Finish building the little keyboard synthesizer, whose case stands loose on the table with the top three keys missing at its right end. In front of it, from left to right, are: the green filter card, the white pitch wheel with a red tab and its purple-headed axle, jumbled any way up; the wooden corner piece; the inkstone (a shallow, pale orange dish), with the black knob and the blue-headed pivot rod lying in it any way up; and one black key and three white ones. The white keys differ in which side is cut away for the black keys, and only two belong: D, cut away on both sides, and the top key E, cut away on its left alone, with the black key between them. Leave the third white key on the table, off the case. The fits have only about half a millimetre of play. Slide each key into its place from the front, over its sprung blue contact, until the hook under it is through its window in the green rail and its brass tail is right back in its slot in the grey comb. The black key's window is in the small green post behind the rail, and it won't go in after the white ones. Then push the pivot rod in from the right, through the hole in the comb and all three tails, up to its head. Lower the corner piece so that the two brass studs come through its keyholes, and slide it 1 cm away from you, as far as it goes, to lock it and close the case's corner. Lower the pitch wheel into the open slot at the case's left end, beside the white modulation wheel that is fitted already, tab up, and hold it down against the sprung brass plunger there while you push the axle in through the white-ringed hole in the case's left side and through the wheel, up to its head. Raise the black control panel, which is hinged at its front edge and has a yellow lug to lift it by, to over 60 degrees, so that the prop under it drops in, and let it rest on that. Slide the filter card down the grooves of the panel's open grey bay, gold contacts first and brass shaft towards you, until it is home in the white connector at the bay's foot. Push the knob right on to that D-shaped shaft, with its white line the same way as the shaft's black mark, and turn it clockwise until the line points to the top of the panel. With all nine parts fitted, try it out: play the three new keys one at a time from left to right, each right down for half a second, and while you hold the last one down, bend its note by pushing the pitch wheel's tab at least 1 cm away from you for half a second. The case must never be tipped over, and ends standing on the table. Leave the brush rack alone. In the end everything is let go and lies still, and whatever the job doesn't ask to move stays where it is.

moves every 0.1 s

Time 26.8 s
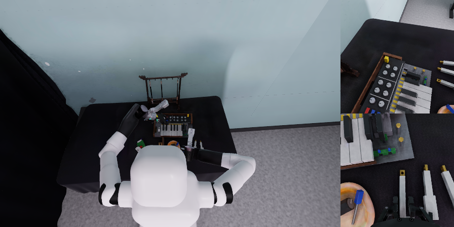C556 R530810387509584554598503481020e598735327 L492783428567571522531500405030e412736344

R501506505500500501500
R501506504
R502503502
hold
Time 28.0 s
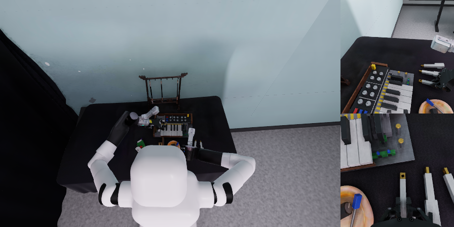C556 R531812389508584554598504480011e598735327 L486776413580557519521503402023e397741332

Re499492508 L492497486517513500500
L497501495532522507500
R500495500 L499502497536524510500
R500489500 L498501499535524510500
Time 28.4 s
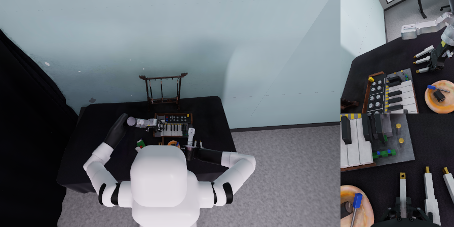C556 R531811388508584554598503481011e598733328 L485775411582554519489547412023e393740329

R495477501501497501490 L499500500534524510500
R490467502501494503490 L499501501533522509500
R492475502501496503490e506480506 L499501500521514505500
R485479503503492505490e506481505 L499501500521514506500
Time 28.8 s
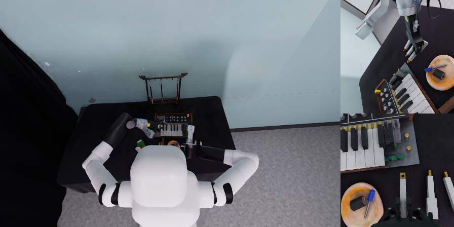C556 R527801389500583555599508488011e600728329 L485775411581555519462575446023e392738330

R476478502503487507490 L498501501531521509500
R485484501502491504490 L499500499520514505500
R488486502502493504490 L494494487507505497500
R481484501502490506490 L488489474505504492500
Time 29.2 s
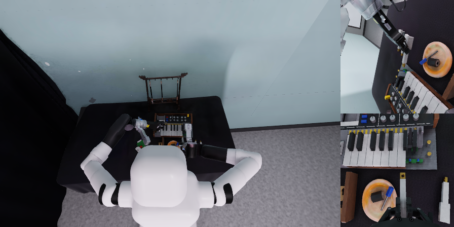C556 R520796389487582556599514501011e602725329 L485773409583552519453584473023e391737329

R482483501502490506490 L486492473504504492500
R482482501502490506490 L486492472504504492500
R481481501502490506490 L486489470505505491500
R483483502502491505490 L486492473504504493500
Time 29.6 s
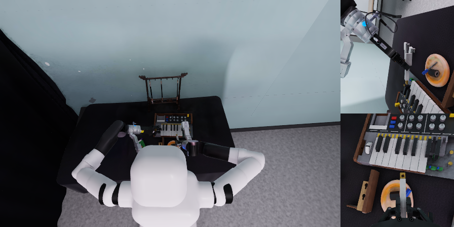C556 R511788389470578555595523519011e604722328 L479768397591538516465592483023e382737318

R479481502503489506490 L492498486501501497500
R474477501503486508490 L497500495
R485484502502492505490
R488486504502493504490
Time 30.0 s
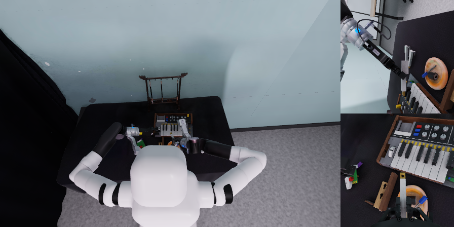C556 R502781389455573551589530535011e605720328 L478767394592536515466593484023e380737315

R483485501502490506490
R484483503502491506490
R492491503501496503490
R493492503501497502490
